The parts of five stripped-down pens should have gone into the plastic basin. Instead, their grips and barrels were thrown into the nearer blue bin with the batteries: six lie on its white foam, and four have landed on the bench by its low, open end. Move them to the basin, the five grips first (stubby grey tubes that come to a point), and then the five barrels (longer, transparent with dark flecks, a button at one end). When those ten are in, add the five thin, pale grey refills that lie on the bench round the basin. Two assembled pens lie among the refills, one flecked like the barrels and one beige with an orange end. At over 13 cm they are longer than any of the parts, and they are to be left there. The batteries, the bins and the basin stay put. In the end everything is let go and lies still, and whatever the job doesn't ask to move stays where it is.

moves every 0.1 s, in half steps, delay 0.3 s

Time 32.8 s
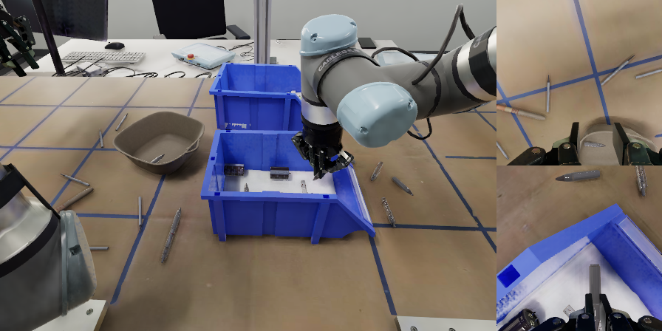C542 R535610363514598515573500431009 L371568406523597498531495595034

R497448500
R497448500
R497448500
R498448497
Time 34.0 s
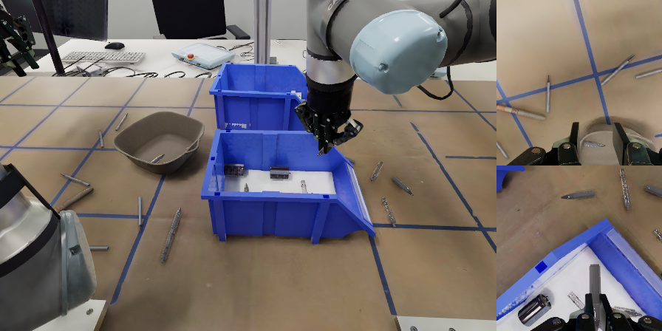C542 R534592362514598515573500431009 L371568406523597498531495595034

R499490498
R499494498
R499496498
hold
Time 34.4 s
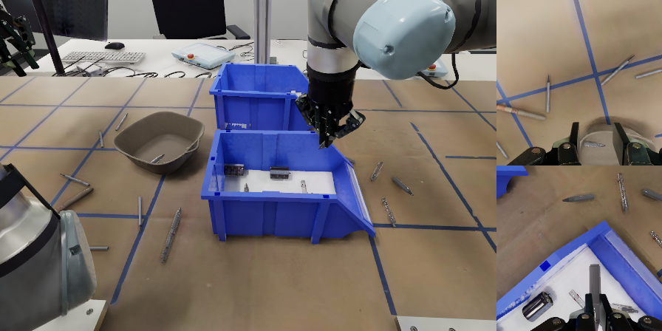C542 R534589362514598515573500431009 L371568406523597498531495595034

hold
hold
hold
hold
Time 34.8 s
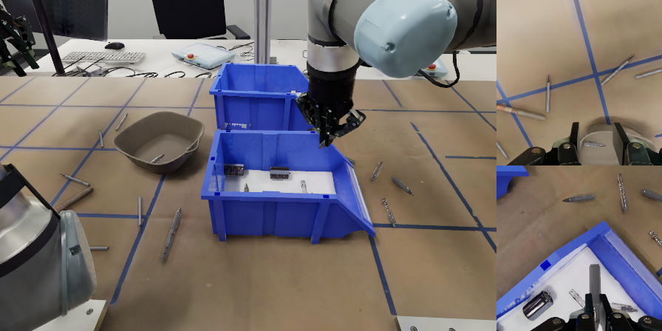C542 R534588362514598515573500431009 L371568406523597498531495595034

R491498509
R467492526500498500490
R426484551500494500490
R379480578500492500490
R328476597500488500490
R282480605500486500490
R244488600500486500490
R293496575500488500490
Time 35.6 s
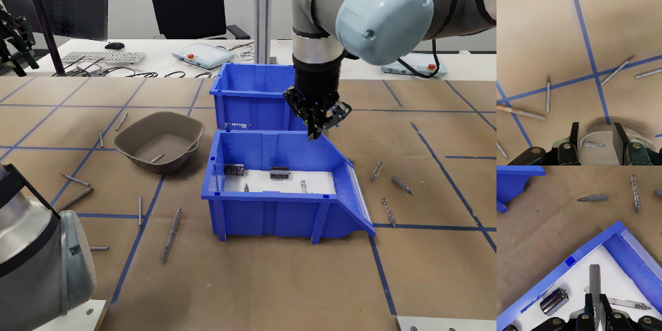C542 R527586367514598515574500433009 L371568406523597498531495595034

R280506560500488500490
R275516544500488500490
R270524530500490500490
R286528518500490500490
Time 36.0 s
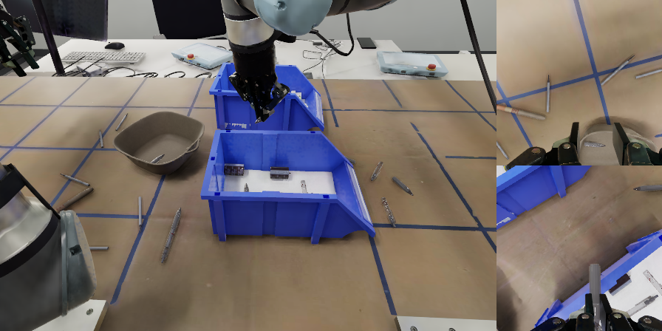C542 R500584380513598516578500437009 L371568406523597498531495595034

R330528507499492498490
R385522501
R433516499
R466510500
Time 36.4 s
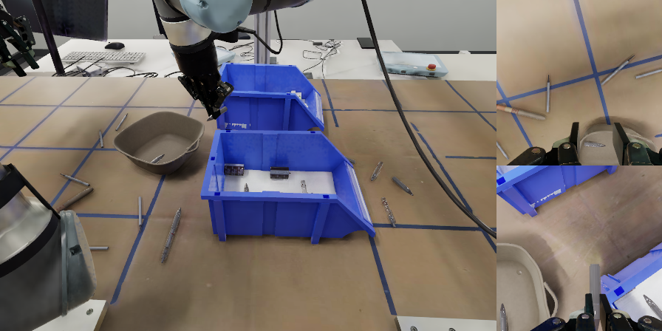C542 R474586384512598517580500440009 L371568406523597498531495595034

R483506500
R493506500
R497504500
hold
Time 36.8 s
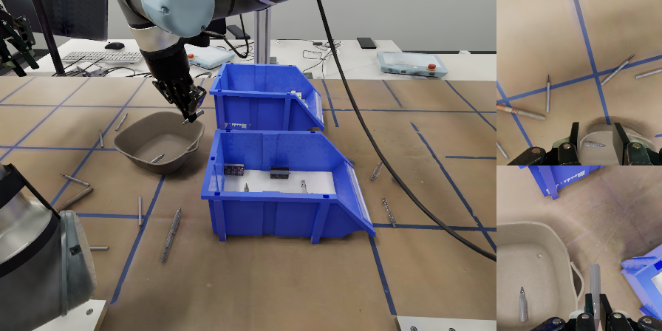C542 R463587384512598517581500442009 L371568406523597498531495595034

hold
hold
hold
hold
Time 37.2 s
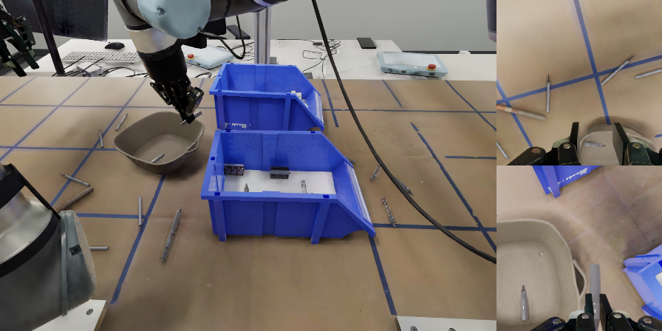C542 R462588384513598517582499442009 L371568406523597498531495595034

R487518507
R449564525501496502490
R400630540501492502490
R359690547501486502490
R379666538500488500490
R377682532500488500490
R401654520500490500490
R428614513500492500490
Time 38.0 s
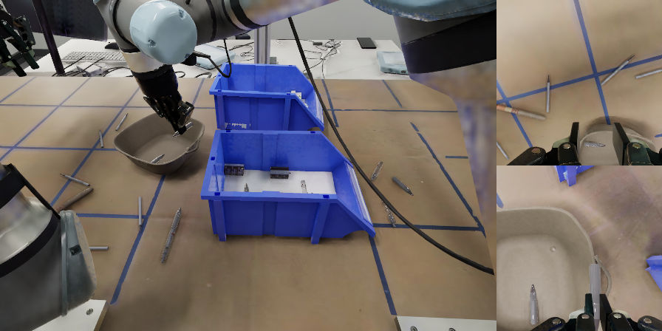C542 R453601388512598517583500444009 L371568406523597498531495595034

R453574507
R472542503
R486520501
R491510501
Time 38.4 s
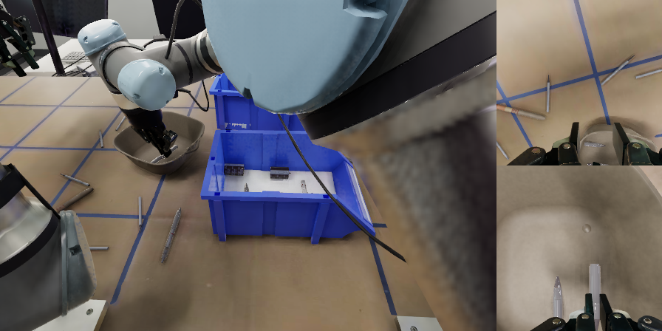C542 R441619391511598518585500448009 L371568406523597498531495595034

R496504501
hold
hold
R502496499
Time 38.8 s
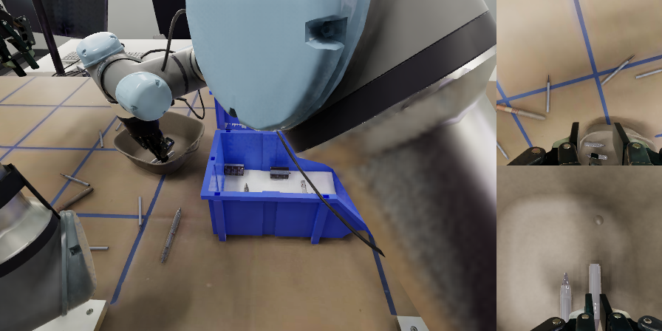C542 R439623391511598518586500449009 L371568406523597498531495595034

R502496499
R502496499
hold
hold
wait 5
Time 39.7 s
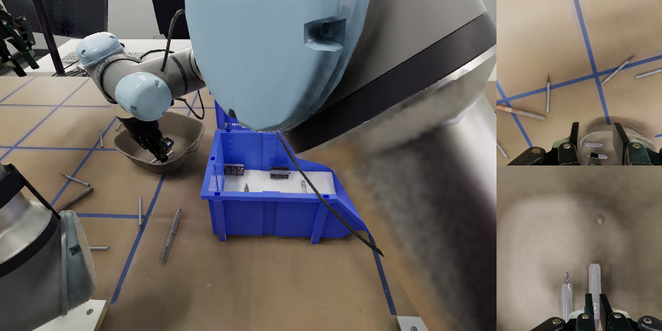C542 R438623391511598518586500449009 L371568406523597498531495595034

R500500500500500500517
R500500500500500500517
R500500500500500500517
R500500500500500500517
R500500500500500500512
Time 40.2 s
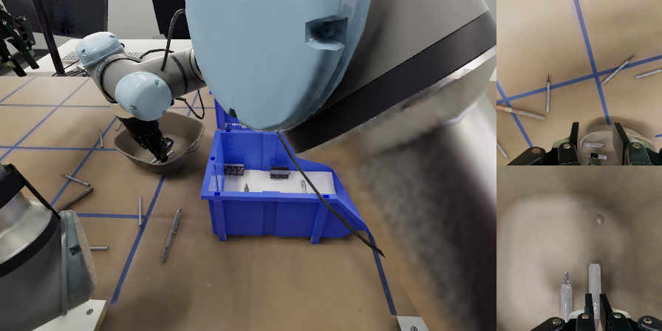C542 R438623391511598518586500449009 L371568406523597498531495595034

hold
hold
hold
R504468499498496501500
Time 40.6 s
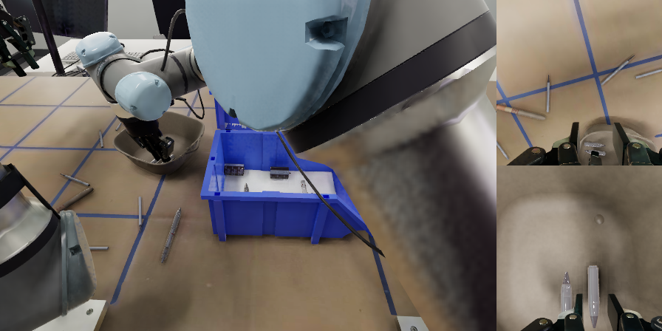C542 R438623391511598518586500449026 L371568406523597498531495595034

R523388494495486506500
R545290480491474511500
R546306482493476510500
R565250463491468514500
R576238448492466516500
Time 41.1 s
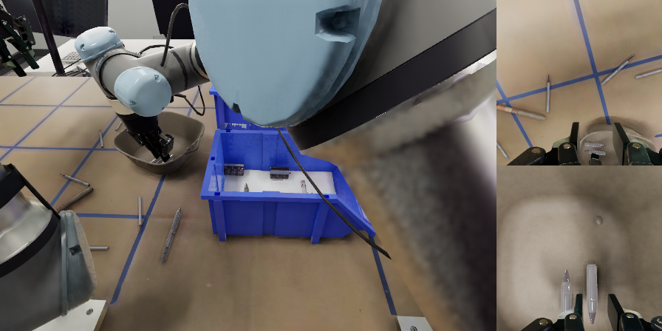C542 R439618391510598517587500451026 L371568406523597498531495595034

R565292453494472512500
R559324455495476511500
R539388469497486507500
R526432481498492504500
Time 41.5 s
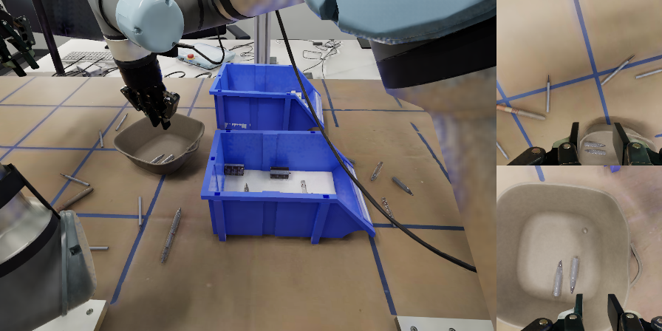C542 R446590387502599514592503462026 L371568406523597498531495595034

R515464489
R509482496
R504492499
R503498500
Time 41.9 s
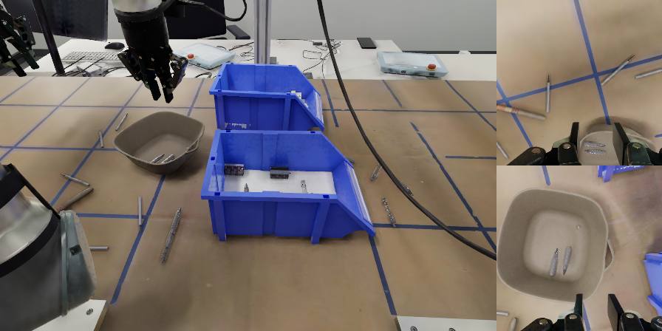C542 R451573383498599513595506469026 L371568406523597498531495595034

hold
hold
hold
hold
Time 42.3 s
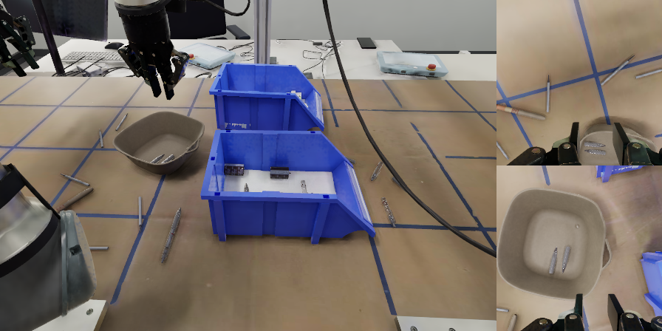C542 R452572382498599513595506469026 L371568406523597498531495595034

R506504498500498500500
R527512493498492501500
R557524483495486504500
R591538469492478506500
R623554451490470510500
R647566431488464514500
R662578413487460517500
R664582396488458518500
